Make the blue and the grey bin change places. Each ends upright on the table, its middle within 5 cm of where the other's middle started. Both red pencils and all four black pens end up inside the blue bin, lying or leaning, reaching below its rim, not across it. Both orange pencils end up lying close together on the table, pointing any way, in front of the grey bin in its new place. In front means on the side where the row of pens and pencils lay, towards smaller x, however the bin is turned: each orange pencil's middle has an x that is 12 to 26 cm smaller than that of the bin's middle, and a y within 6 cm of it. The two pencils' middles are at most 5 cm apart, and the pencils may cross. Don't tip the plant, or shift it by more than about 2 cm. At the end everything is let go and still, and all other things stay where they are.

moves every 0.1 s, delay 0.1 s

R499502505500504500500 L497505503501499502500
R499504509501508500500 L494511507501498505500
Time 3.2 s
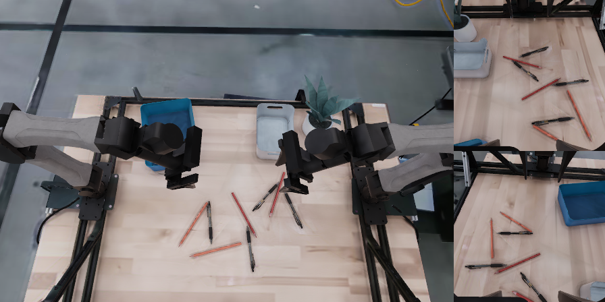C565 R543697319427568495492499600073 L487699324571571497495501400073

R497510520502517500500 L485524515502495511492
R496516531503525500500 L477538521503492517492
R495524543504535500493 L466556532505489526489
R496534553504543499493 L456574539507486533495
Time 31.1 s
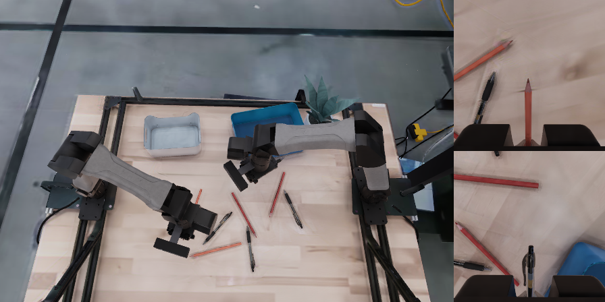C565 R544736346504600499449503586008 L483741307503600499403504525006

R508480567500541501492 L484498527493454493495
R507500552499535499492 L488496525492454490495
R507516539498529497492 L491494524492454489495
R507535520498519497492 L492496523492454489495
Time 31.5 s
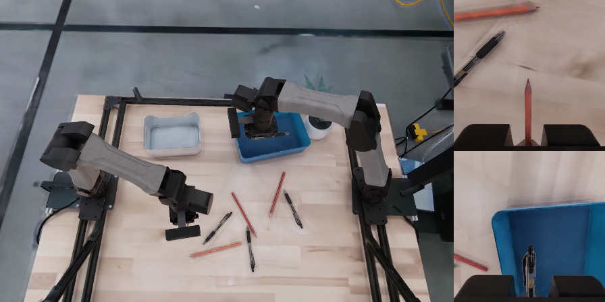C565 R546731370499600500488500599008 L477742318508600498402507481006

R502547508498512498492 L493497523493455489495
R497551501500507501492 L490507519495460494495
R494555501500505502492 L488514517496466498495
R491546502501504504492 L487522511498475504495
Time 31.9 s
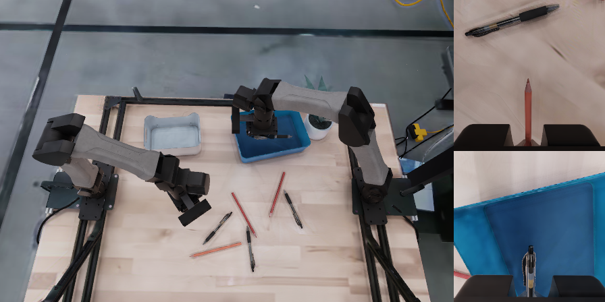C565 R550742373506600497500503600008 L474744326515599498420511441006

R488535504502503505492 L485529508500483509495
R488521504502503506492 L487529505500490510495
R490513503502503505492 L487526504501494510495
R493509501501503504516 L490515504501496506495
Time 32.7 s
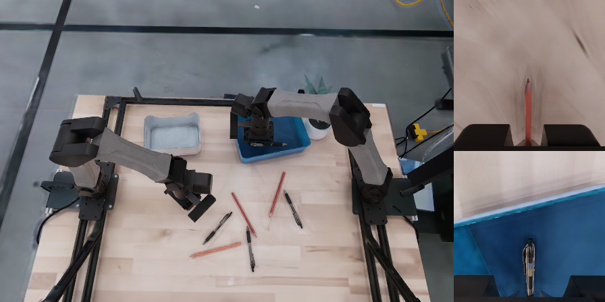C565 R548751374503600498501502600025 L469754328504600499431502428006

R497461499 L493509503501499504495
R497442499500503502500 L491511503501499505495
R499430497500504502500 L491511503501499505495
R502434490499511502500 L493508503501499504516
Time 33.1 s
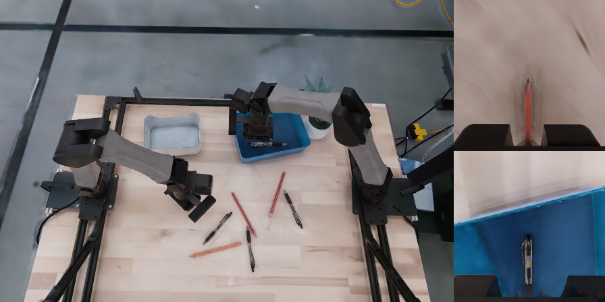C565 R546744374502600498501502600024 L468756328502600499431501428006

R507442483498517502500 L494506503501499503516
R510460475496526501500 L495503503501499502515
R510472469496533502500 L496502503
R506481466496539504500 L499496503500499499500
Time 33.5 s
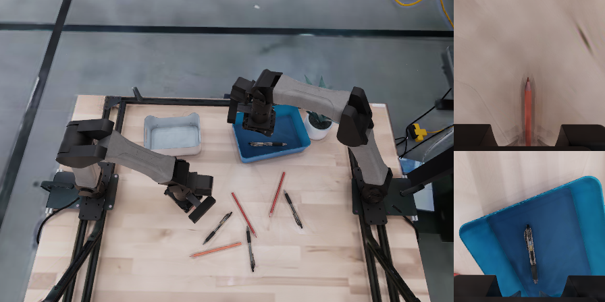C565 R546732372501600497517502598024 L467757328500600500431499428022

R504487463496542505500 L501490503500499496500
R498492464497544507500 L507476501500499490500
R491495466499545509500 L513462499499498484500
R487495468500546511500 L524452491499493480500
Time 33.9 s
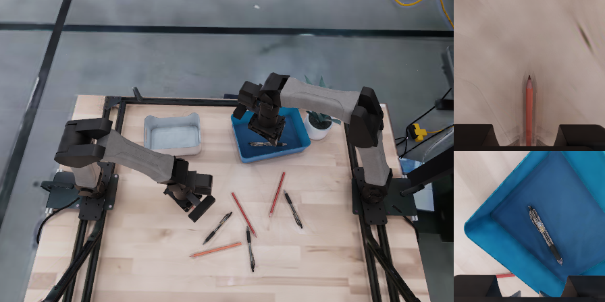C565 R550731363503600493549505587024 L467756329500600500432500427021

R485495469500546512500 L529450483498488481500
R484494471500546512505 L535460470496479488500
R483495472500546512505 L539467458495472494500
R482495472500547512505 L539476449493464501507
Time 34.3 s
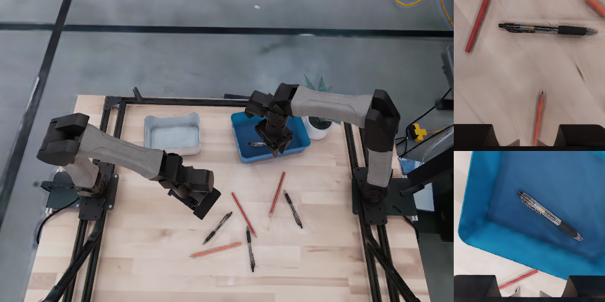C565 R551734351497600493584506554026 L478742323521598498443510419021

R483496472500547512500 L534489446492459508507
R482495472500547512500 L527494446492456512508
R482495474499547512500 L524493446492454512500
R482498473500545511500 L522493447493457512505
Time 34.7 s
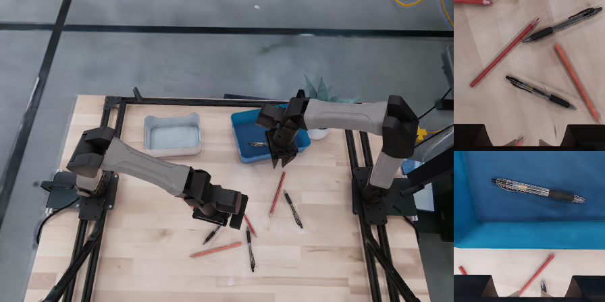C565 R550736343492600495598508520028 L493739307521598496470502405029

R484501472500542510500 L521496447493460511500
R485505472501535509500 L517503453495468511500
R486508473501529509500 L512509458496475510500
R486506481503521509500 L504511469498484509500
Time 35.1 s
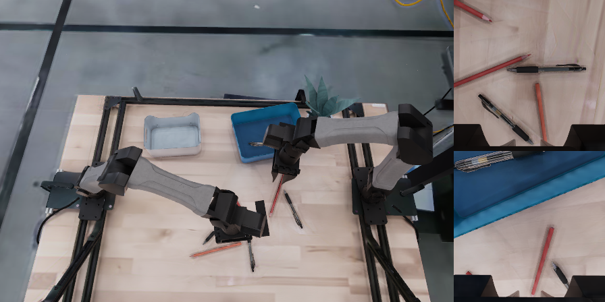C565 R549740330489599497597511480028 L506740289517598495511493401032

R486504487503515509500 L499510478500490507500
R485497496503510509500 L494504487500495506500
R486493502503507508500 L494499493500497504500
R489491504503505507500 L493497497500499503500
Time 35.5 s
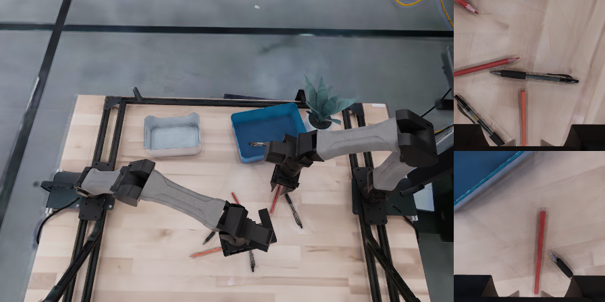C565 R548744324487599499594511469028 L508744282513599495522493403032

R492491504503503506500 L494496497
R493491504503502506500 L494497497
R493491503503502506500 L494497497
R495493502503501505500 L496497497
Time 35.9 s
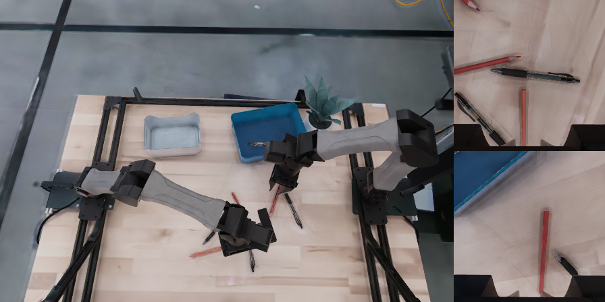C565 R546743325485599500593514466028 L508744282512599496523493403032

R497496501502501503500 L497497497
L498499497
L498501498
L499502499
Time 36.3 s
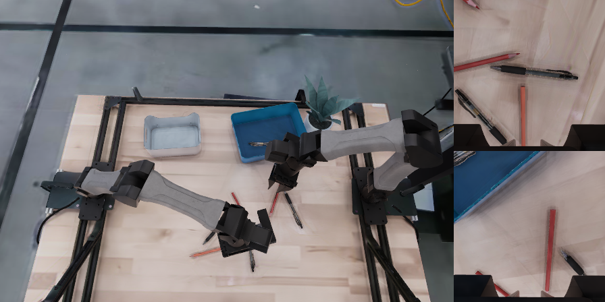C565 R545741325481598502592519465028 L507742282511599496523493403032

hold
hold
hold
hold
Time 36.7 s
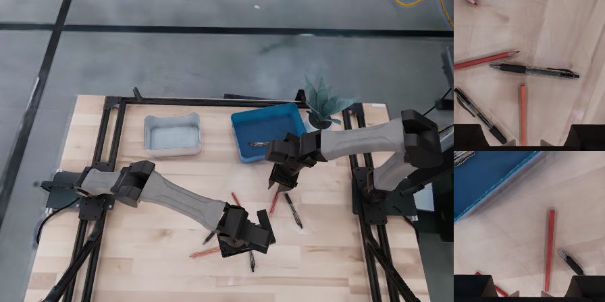C565 R545742325481598503592519465028 L507743282510599496523494403032

hold
R505514499499500495500 L499511499501500503500
R508528499498500489500 L497524499503500506500
R512536498498500486500 L495531500503500508500
R514542498498500484500 L490532502504500509500
R510528499498500489500 L492518502503500506500
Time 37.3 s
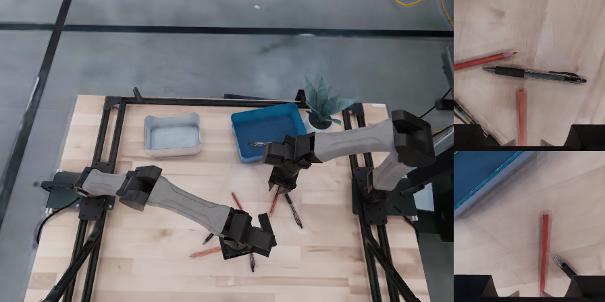C565 R547746325487599502593513465028 L507748281507600497523495403032

R506516499499500493500 L496505501
R503509500499500496500 L499498500
R503508500499500497500 L501496500
R503508500499500497500 L501497500
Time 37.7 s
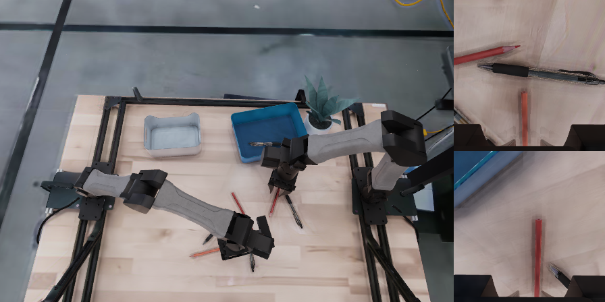C565 R549751325493600501593507465028 L505754281501600499523499403032

R503508500499500497500 L501497501
R504512500499500495500 L499501501
R505513500499500495500 L498505501501500501500
R505513500499500495500 L497509502
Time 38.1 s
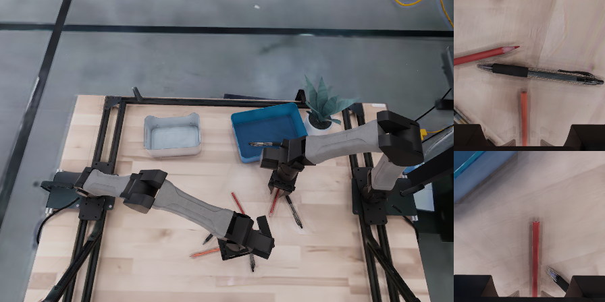C565 R550754325497600500594503465028 L505753281501600499523499403032

R504511500499500496500 L496512503501500503500
R504510500499500496500 L495516503502500504500
R504509500499500496500 L494519503502500504500
R503508500499500497472 L494520503502500505500
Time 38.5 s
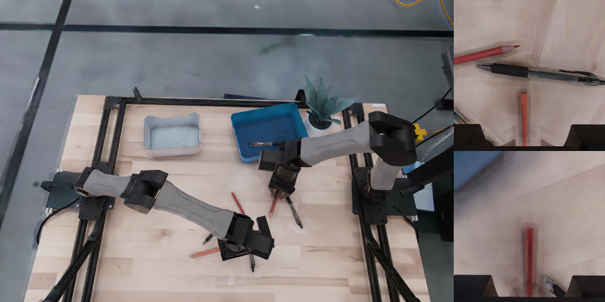C565 R551757325501600500594499465028 L505754281501600499523499403032

R504509500499500496472 L494517503502500504500
R507508499499499495484 L495515503502500503468
R509508498499499495494 L495513503502500503468
R508508498499499495494 L495513504502500503481
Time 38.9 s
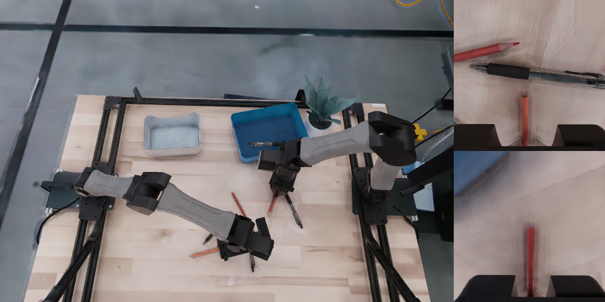C565 R550757325499600500593501465006 L504757281498600500523500403019

R508508498499500495494 L496513503501500503494
R508508498499500495494 L496513503501500503494
R508508498499499495494 L496513503501500503494
R508508498499499495494 L496513503501500503494
R508508498499499495494 L496513503501500503494
R508508498499499495494 L496513503
R508508498499499495494 L496513503
R508501498499499495494 L496506503
R508495498499500495494 L496499503
R508479499499499495494 L496482503501501502494
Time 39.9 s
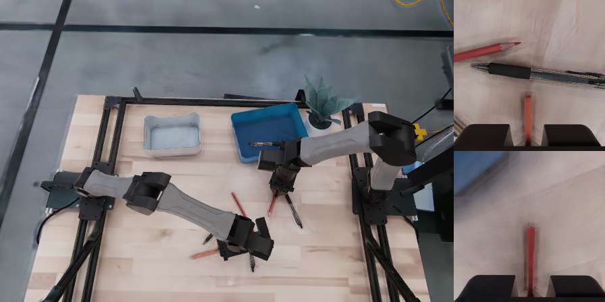C565 R550757325499600500593501465006 L504757282497600501523501403006

R507463499499499495494 L496465504501501500494
R503446504499495496494 L494452508500504498494
R499434510500491499494 L491444513500508496494
R501434520500481499494 L484447521501514495494
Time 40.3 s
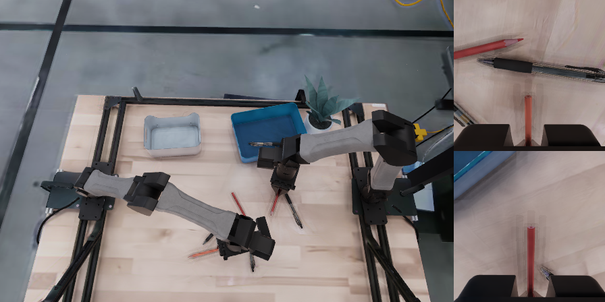C565 R550750325504600499594496466006 L502754282495600502523503403006

R507441528501474497494 L481449528501519492494
R512451537501466494494 L475460535501524490494
R515459541502459492494 L478473540502526488494
R516467543502455490494 L483483544501529484494
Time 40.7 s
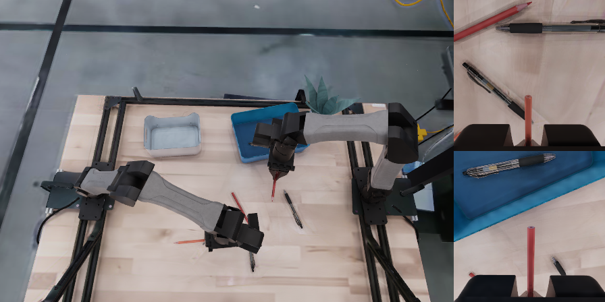C565 R546734332500600501599500483006 L493745287493600503509503400006

R517472543502452489494 L488486546500531481494
R517477543502451488494 L488487549500535478494
R516479543501451489494 L489486550500537477494
R516487544501451489494 L489487551500539476494
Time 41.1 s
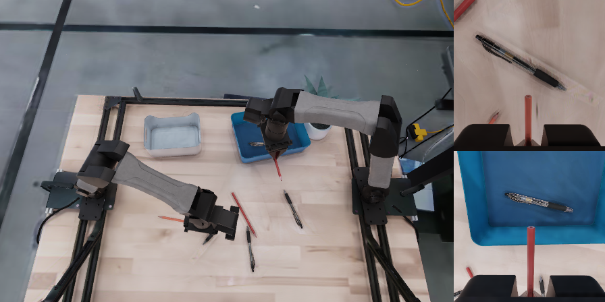C565 R546725348503600506596496529006 L478744303498600503478503403006

R516493546501451490494 L489489551501539477494
R514499547501451490494 L489499546501536483494
R511501548501452491494 L489507539501532489494
R508504547502453492494 L494517526501525496494
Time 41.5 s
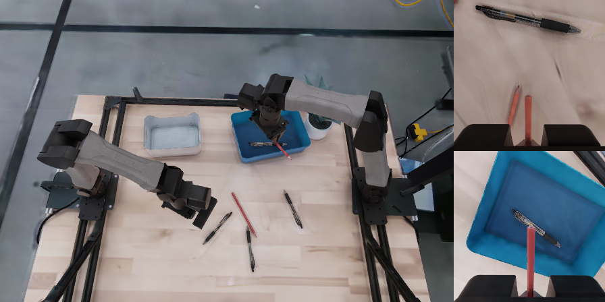C565 R548725361506599509574490567006 L468745318509600501448505415006

R506506546502455493494 L494523517500519501494
R503515540502462495494 L499520508499513502494
R497524538502469498494 L500520505499508503494
R496538530502478500494 L501513503499505501494
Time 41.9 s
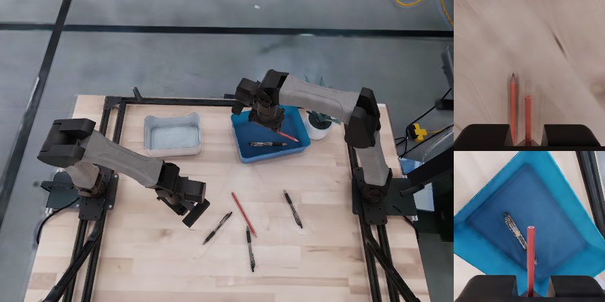C565 R551728371509599511545486588006 L464751323505600501435504424006

R499551523502486500494 L503505502499503498494
R500555517501491500494 L504500502499502496494
R496551516502495501494 L504499502499501496494
R492537515503497503494 L502503502499501498494
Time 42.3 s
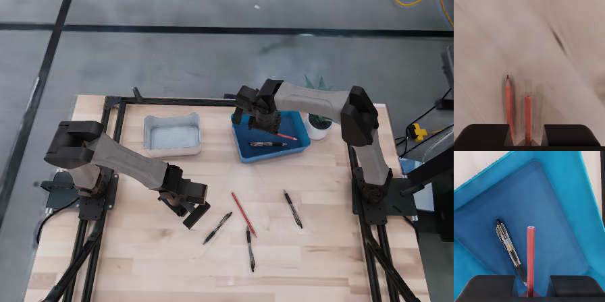C565 R553743377510599512529486595006 L464754323501600501433501426006

R492526514503498504494 L499506503499501500494
R494514511503498504494 L498508503500501502494
R496508510502498502494 L496509503
R499504508501498501518 L497507502500501501514
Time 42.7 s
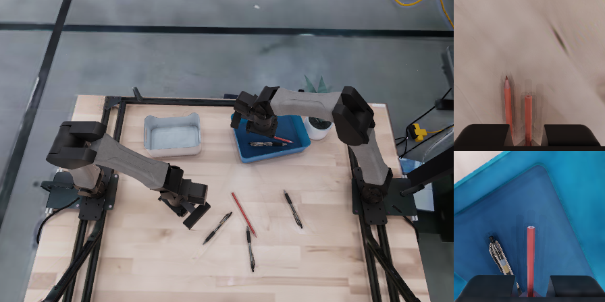C565 R551751378507599513528485595006 L463756324499600501432500426006

R500502507501499500518 L499503502499501500505
R501496506501499500517 L501502501499501499515
R501489505 L501502501
R500472503 L502501501499500499507
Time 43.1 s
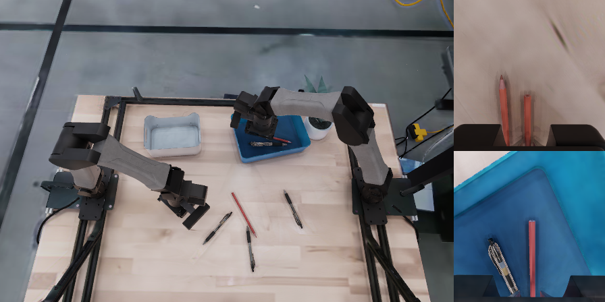C565 R551751379506599514528485595025 L462757324497600501432499427019

R499456500 L502501501
R499438497501497500500 L502500501
R501428492501496500500 L502499501
R507432484501489499500 L504494501499500496500
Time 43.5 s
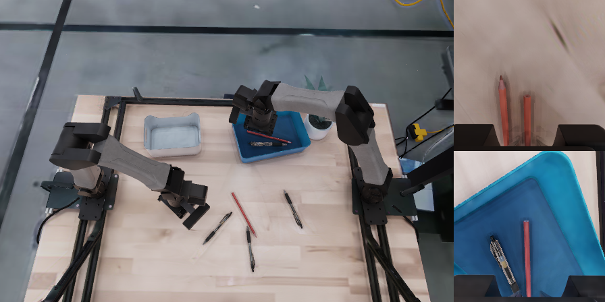C565 R549743380506599514528485595025 L462757324497600501432499427020

R510438475501482499500 L507489501499500493500
R512455466502472498500 L512475500498500487500
R513471462502465498500 L518462499497500481500
R515486461503460497500 L525452496497495477500
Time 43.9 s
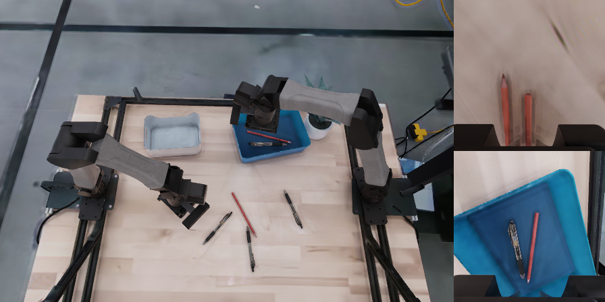C565 R549730373503599516511483598025 L463755324501600500432501426020

R509493465503457499500 L528451493496490477500
R501494469504456503500 L529462490495481483500
R496493471505455506500 L532468486495472486500
R495492471505455507505 L534474483494464490505
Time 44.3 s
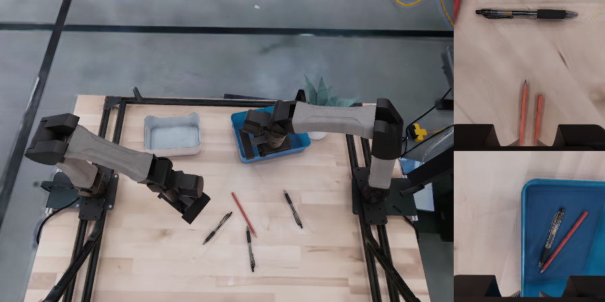C565 R556731360503599516469485594025 L470744322519598497440510420020

R494493470505455507505 L531481481493459494505
R493493470504455507505 L527489482493456498505
R493495469504456506500 L523492482493455500500
R493495468503456506500 L521491482494454501500
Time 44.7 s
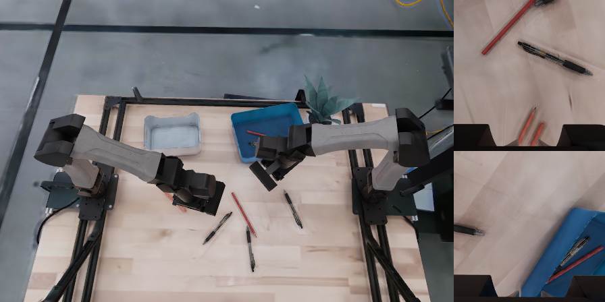C565 R558733349494598518431483570029 L480740317526596497473505404025

R494496466503455505500 L521489482494453501500
R495496464502455505500 L521489482494453501506
R496497462502455505500 L520490483494453501506
R496497461501455504505 L520491483494453502505
